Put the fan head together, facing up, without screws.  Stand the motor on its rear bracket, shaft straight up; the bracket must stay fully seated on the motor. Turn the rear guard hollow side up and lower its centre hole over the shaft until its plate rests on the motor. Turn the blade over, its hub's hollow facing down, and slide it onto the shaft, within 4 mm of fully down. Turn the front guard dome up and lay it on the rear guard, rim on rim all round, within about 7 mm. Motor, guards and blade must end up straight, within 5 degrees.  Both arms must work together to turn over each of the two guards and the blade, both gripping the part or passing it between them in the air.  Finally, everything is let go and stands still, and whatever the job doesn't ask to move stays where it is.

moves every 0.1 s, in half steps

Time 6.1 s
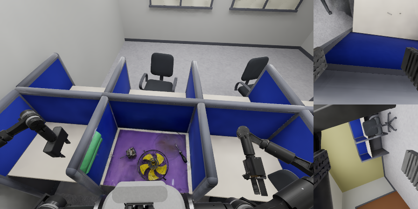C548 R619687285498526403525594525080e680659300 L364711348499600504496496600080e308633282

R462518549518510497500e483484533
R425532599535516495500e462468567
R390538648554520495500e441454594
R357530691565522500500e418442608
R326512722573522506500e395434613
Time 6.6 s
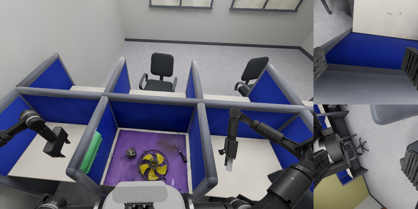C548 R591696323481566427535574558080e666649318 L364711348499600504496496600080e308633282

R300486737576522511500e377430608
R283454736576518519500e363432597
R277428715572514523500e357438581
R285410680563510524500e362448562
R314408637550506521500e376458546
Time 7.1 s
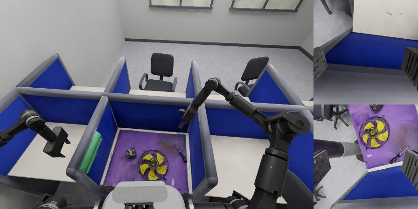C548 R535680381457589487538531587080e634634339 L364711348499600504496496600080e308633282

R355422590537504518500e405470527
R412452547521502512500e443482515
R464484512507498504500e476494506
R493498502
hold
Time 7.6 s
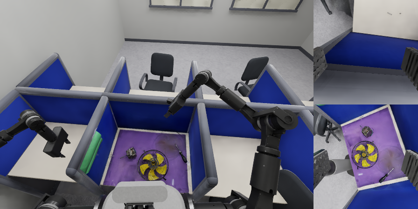C548 R520671390451587500537521590080e622630343 L364711348499600504496496600080e308633282

hold
hold
R500500500500500500460 L500500500500500500460
R500500500500500500460 L500500500500500500460
R500500500500500500460 L500500500500500500467
R500500500500500500460 L500500500500500500487
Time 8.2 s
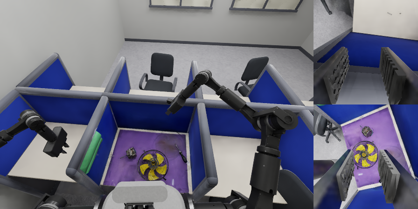C548 R520671390451587500537521591017e622630343 L364711348499600504496496600032e308633282

R500500500500500500473
R500500500500500500493
hold
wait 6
L499504502501498498500e497504497
L495516503502494494500e491514492
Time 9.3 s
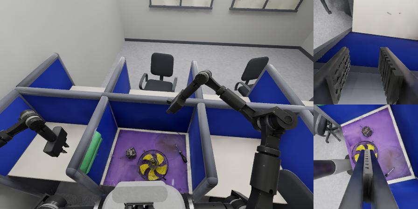C548 R520671390451587500537521591000e622630343 L364711349500600505495495600030e307634281

L488532508503490490500e480530483
L481550510506484484500e471546476
L478568508505478478500e463560464
L474582507506474474500e460574454
L471594504507468472500e458586441
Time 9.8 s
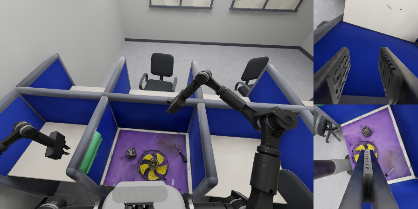C548 R520671390451587500537521591000e622630343 L359727353517598514475491596030e299649272

L467606496507464470500e461596428
L468616489507460467500e468604414
L469624477507456467500e477608400
L471630463508452465500e488612386
L476634451508448465500e504612373
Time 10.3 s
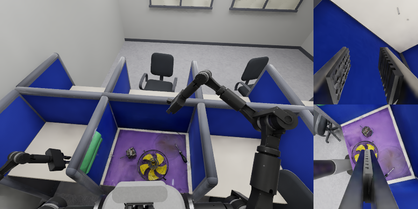C548 R520671390451587500537521591000e622630343 L351759349536587534437495578030e294675247

L483632439508446468500e522608367
L490634419506444468500e539602359
L500622412506442468500e558594355
L508612403506440471500e576580352
L518602393506440474500e593568354
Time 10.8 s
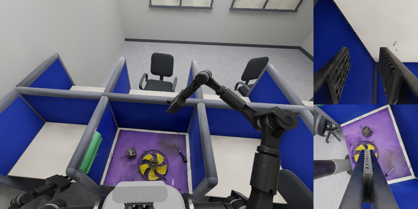C548 R520671390451587500537521591000e622630343 L349790330532573561407511535030e307699211

L529588387503440474500e609552359
L536572384504440477500e621538367
L541554388505440481500e631524377
L547540391505440481500e638510391
L550526396506442484500e639500405
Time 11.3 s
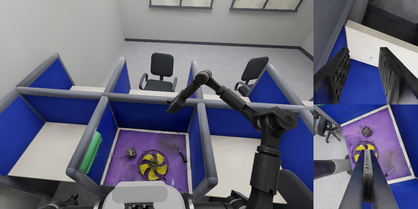C548 R520671390451587500537521591000e622630343 L358804302504564577406528482030e338707179

L551514402503446487500e641490417
L550502412502452488500e654486425
L538492423504452493500e638480443
L539488434502456494500e617478459
L536486444501462496500e602478471
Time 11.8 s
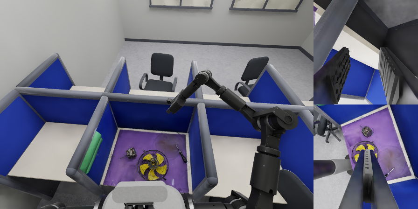C548 R520671390451587500537521591000e622630343 L368803282475561575423535446030e370702164

L531484453503468497500e588478479
L523486462503474497500e571480486
L517490473501482498500e550484492
L510494485500490500500e529492496
L504498495e511498499
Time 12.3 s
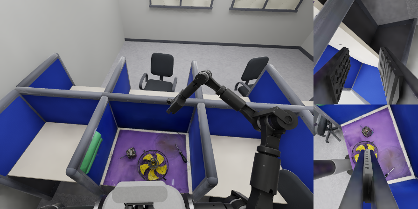C548 R520671390451587500537521591000e622630343 L372800275463560571434537434030e385699161

hold
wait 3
L506500505e506504499
L519502521502508501500e510516503
L535506542503518503500e513532506
L550508562505524507500e518550510
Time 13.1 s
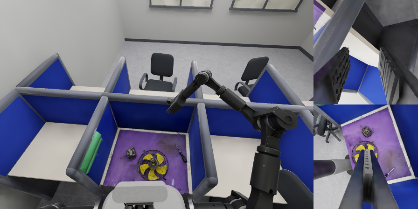C548 R520671390451587500537521591000e622630343 L379801281469559575427536441030e387703162

L566508581508530509500e526568516
L580510595508538512500e532580521
L589510603507542516500e535590529
L597512609506546521500e538598539
L601514613505548525500e542606550
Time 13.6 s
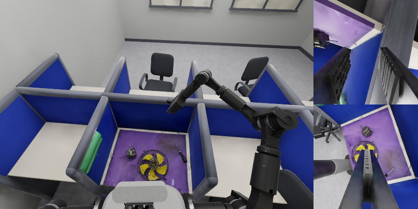C548 R520671390451587500537521591000e622630343 L403805306494553585405523478030e396725170

L600514614507548529500e544608560
L600516614506550531500e545608571
L591518612502548535500e546606582
L579520612500546541500e548602592
L567518610500544544500e549596601
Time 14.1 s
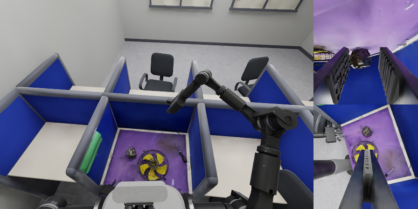C548 R520671390451587500537521591000e622630343 L429812333516556581404488527030e408751190

L554514607498540543500e548586608
L541512604494536545500e549576613
L526506600494532545500e548564615
L513498594492528540500e545554615
L502492585491524539500e543542614
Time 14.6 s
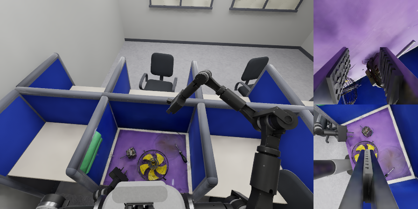C548 R520671390451587500537521591000e622630343 L436817356514570570432455558030e420769219

L495482579489520538500e540532609
L489478569488514534500e537524603
L486472561490512528500e533516592
L486470551491510524500e529508581
L485470540491506521500e523504569
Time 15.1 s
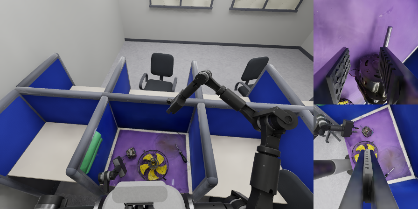C548 R520671390451587500537521591000e622630343 L431813370499581559455447572030e429774242

L489474529493504515500e519502555
L494478523497502510500e515500538
L496488515498500506500e509500523
L499494507e504500511
hold
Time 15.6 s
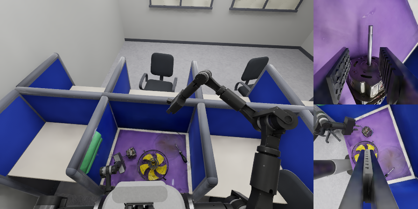C548 R520671390451587500537521591000e622630343 L430810374494582556460446574030e431774251

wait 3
L505520522e495504519
L510558563500502500500e486510551
L511562571e486510558
L503530537e492504532
L500504510
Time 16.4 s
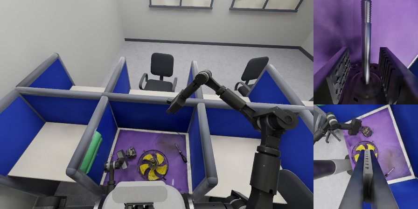C548 R520671390451587500537521591000e622630343 L432820384495583556461447575030e429775259

hold
hold
hold
L500500500500500500469
L500500500500500500469
L498500499500500500487
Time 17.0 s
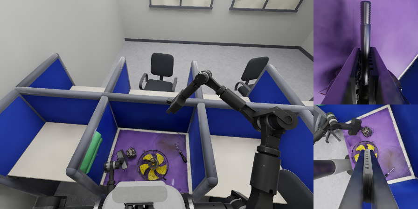C548 R520671390451587500537521591000e622630343 L432819384495583556461447575008e430775258

L500500500500500500493
L500500500500500500493
L500500500500500500493
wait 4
L498480506511508509493e506498484
L492426516532526534493e521488447
L489384514544534550493e531480425
L500400503535524539493e530480436
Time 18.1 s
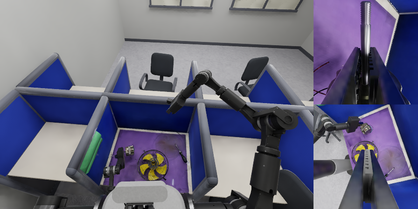C548 R520671390451587500537521591000e622630343 L429803388487565575493424564007e433773249

L502460494513506516493e513490472
L504496495
hold
hold
hold
L499496504502502501493e494504501
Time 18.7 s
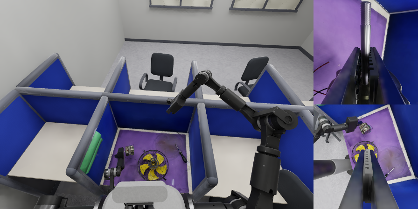C548 R520671390451587500537521591000e622630343 L429800387485562577497422562007e433772246

L498494512505510512493e484508500
L495492522511520527493e473512498
L491490526515526538493e461516496
L494488529517532548493e451520496
L497490529518536557493e441522496
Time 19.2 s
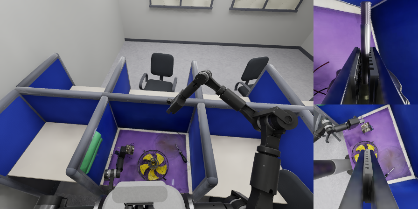C548 R520671390451587500537521591000e622630343 L429797394487546588539421547007e425776245

L498490527521538562493e434522495
L505488522525540567493e430520494
L508494515523538569493e427518494
L511498506523536569493e427516494
L513500497524534564493e430512494
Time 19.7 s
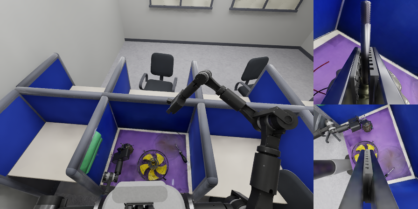C548 R520671390451587500537521591000e622630343 L432793398501519598591459507007e407780244

L512504492524530559493e434508495
L510508488521524553493e441506496
L510508488517520542493e450504498
L509506489513516531493e463502498
L502504494509508518493e480500499
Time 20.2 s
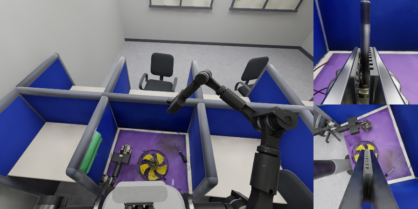C548 R520671390451587500537521591000e622630343 L435795396516506599599498484007e394782243

L500502497503502505493e494500498
hold
hold
hold
hold
L499512502e504500501
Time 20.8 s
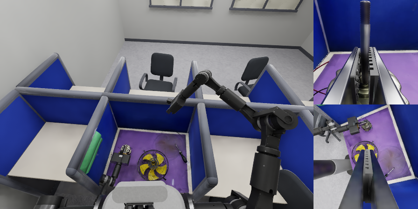C548 R520671390451587500537521591000e622630343 L435795395517505598599500483007e394782242

L499540502e527498499
L500548500e534496497
L498528499e518498497
L500506500
hold
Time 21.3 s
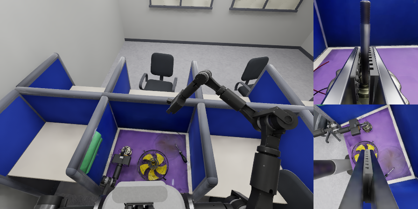C548 R520671390451587500537521591000e622630343 L435802395517505598599500483007e399781242

hold
hold
L500500500500500500528
L500500500500500500528
L500500500499500502517
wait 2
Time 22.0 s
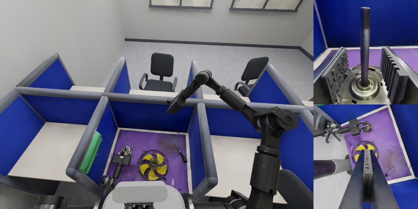C548 R520671390451587500537521591000e622630343 L435801396517505598599500483035e398781240

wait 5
L495500465e498492465
L481492391501500498500e495472390
L471484338e494448339
L474488362e493446364
L488500433e497472438
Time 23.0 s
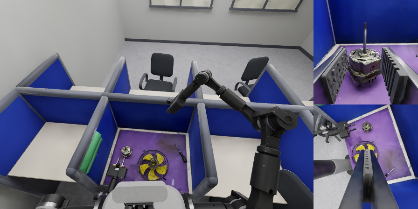C548 R520671390451587500537521591000e622630343 L431797370517505598599499483035e397773217

L496504483
hold
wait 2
L506498499500500497500e500500500
L521490497502504488500e494500501
L540480489502510476500e489502501
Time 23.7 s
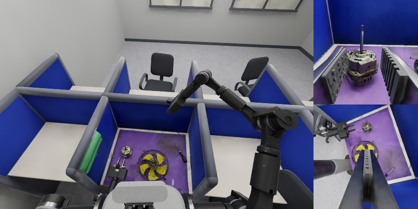C548 R520671390451587500537521591000e622630343 L434795368519503598598492481035e396773216

L558472483501514464500e483502502
L572464476502516457500e477504502
L580458470498520449500e473504504
L583456460495522441500e469504503
L583450450494524435500e465504505
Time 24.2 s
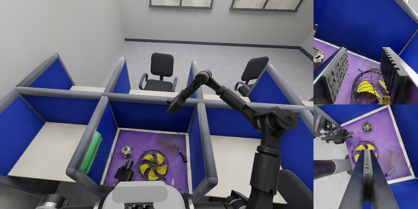C548 R520671390451587500537521591000e622630343 L454784360534490593577446466035e390773216

L579452443491526430500e462504505
L571456437486528429500e461502506
L561462433480528427500e458502507
L548468433476526426500e455500507
L535478433472526427500e454500509
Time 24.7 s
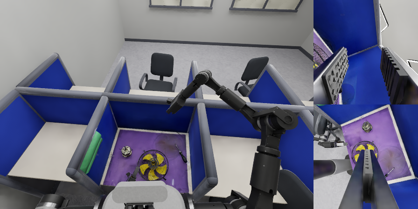C548 R520671390451587500537521591000e622630343 L470772342544477587510405469035e379774218

L525490435469524430500e454498509
L516502440467520433500e455498510
L506512445463518438500e455496510
L500520450462516442500e457494508
L493528455464514449500e460494508
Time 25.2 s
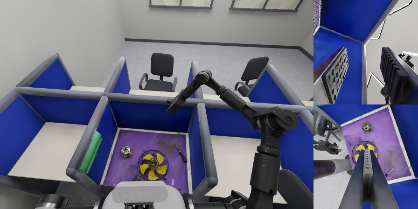C548 R520671390451587500537521591000e622630343 L472774328544479587448415505035e368773220

L489534463466510456500e462494508
L487538469467506462500e468494507
L489536470472506469500e474496507
L489530475478504476500e478496505
L490524484483502483500e485498506
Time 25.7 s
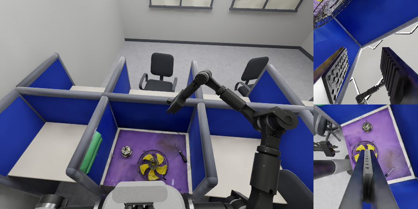C548 R520671390451587500537521591000e622630343 L469783321543488589425440528035e361772221

L495514491491500490500e492500504
L500506497e499500502
hold
hold
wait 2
R489542507497504495500e485510511
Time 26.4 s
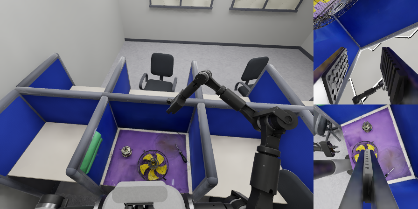C548 R519672391451587500538521590000e621631344 L468784320543490590423443530035e360772222

R465650520491512477500e447538542
R442782517488516459500e397578573
R457696498490506474500e428556549
R457734467491502470500e409578550
R446850440499504455500e360628563
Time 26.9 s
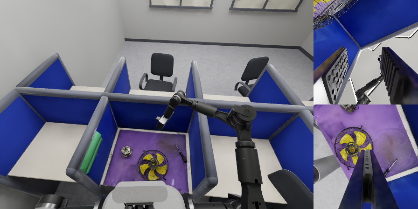C548 R508733393479598500554511584000e601647356 L468784320543490590423443530035e360772222

R461738431494494469500e400596539
R460710404498488477500e401598522
R452762377506486477500e374626515
R453736344500478482500e377624502
R467636389499484492500e421578495
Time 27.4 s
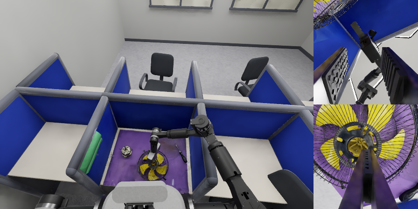C548 R497793365499600501546500589000e572675362 L468784320543490590423443530035e360772222

R486550452497492497500e468532494
R496510489
hold
hold
hold
R500514503e497510500
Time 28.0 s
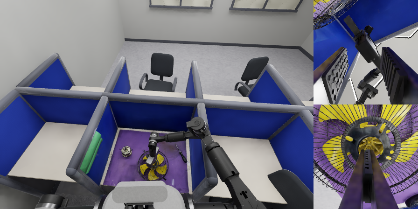C548 R496798362500600500544500590000e569679361 L468784320543490590423443530035e360772222

R499540507e493530499
R498548506e491536498
R498526499e496520499
R500506497
hold
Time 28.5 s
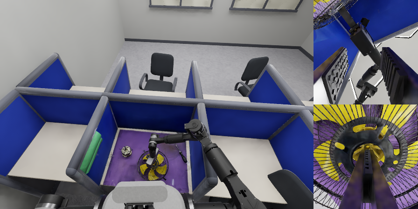C548 R496804363500600500544500590000e567684361 L468784320543490590423443530035e360772222

hold
hold
Re500498500
R503500500e502498501
R504500501e503498500
Re502498501
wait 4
R500512500e497508500
R503534500e496524499
R504540498e496528499
R501522496e497516497
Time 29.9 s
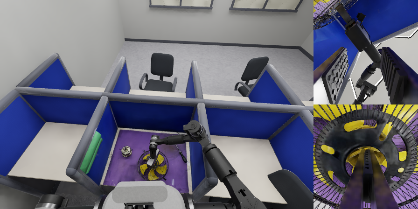C548 R496809363500600500544500590000e567687361 L468784320543490590423443530035e360772222

R500504497
hold
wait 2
R500500500500500500530
R500502500500500500530
R500500500500500500518
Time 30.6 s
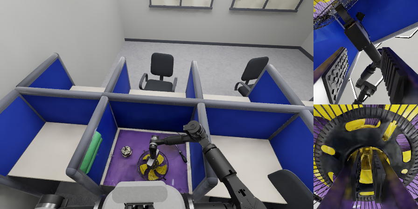C548 R496810363500600500544500590012e567686361 L468784320543490590423443530035e360772222

R500500500500500500517
R500500500500500500517
R500500500500500500517
R500500500500500500517
R500500500500500500517
R500500500500500500517
R499468502500500500517e504476501
R500412500500500500517e515434504
R499400502502500501517e516424503
R501446508502500501517e510458500
R501486506500500500517
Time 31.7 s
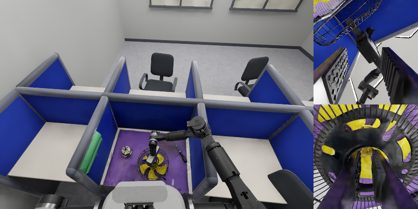C548 R496795363500600500544500590012e569676361 L468784320543490590423443530035e360772222

R502500501500500500517
R500500500500500500517
R500500500500500500517
R498500506504498501517e500498500
R489500519511496506517e502494501
R475496536517492514517e506490499
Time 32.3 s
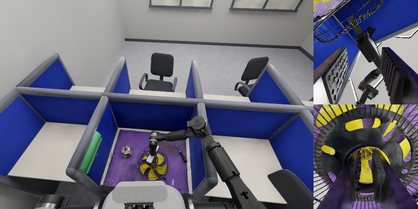C548 R494795366495600505541497591012e569676361 L468784320543490590423443530035e360772222

R463490550522488521517e510486500
R451480558528484526517e514480502
R441468558531478531517e514478502
R430454546532472537517e518474500
R426442530531468538517e520472501
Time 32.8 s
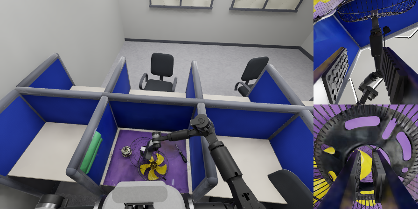C548 R477786380462588528525481595012e573670362 L468784320543490590423443530035e360772222

R424432507528460539517e521472499
R427426481525454539517e521470499
R437424453519450537517e520470498
R452426429516448531517e521470497
R469434415512448526517e518472497
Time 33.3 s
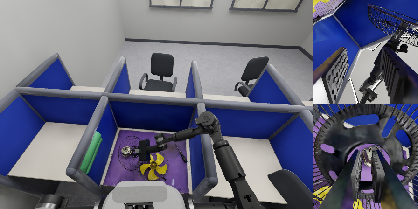C548 R459766367424563514489465593012e578663361 L468784320543490590423443530035e360772222

R484444403508448522518e518474497
R501456405504452517518e517476496
R513468412504458511518e515478497
R519476424504464508518e514484499
R519484443501474506518e511488499
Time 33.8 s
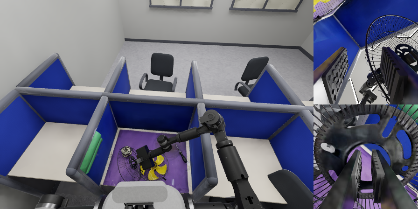C548 R460756343416552483458459581011e582657361 L468784320543490590423443530035e360772222

R514492470500486503518e507492498
R505496491500494500518e503496500
R500500500500500500518
R500500500502500501518
R500498500500500500518
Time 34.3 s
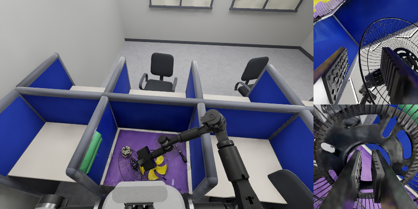C548 R462756341417552480454458579011e583657361 L468784320543490590423443530035e361772223

R500498500500500500518
R500500500500500500518
R500500500500500500518 L521494525e518512513
R500500500500500500518 L559484573502504501500e558534540
R500500500500500500518 L567474582e566536549
R500500500500500500518 L534478544e537518528
R500500500500500500518 L509492510
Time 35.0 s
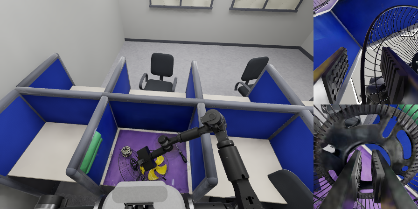C548 R462756341417552480454458579011e583657361 L478780332544489589424443531035e370777229

R500500500500500500518
R500500500500500500518
R500500500500500500518
R500500500500500500518 L500500500501500498465
R501500498500500500518 L500500500501500498465
R500500500500500500518 L500500500500502500483
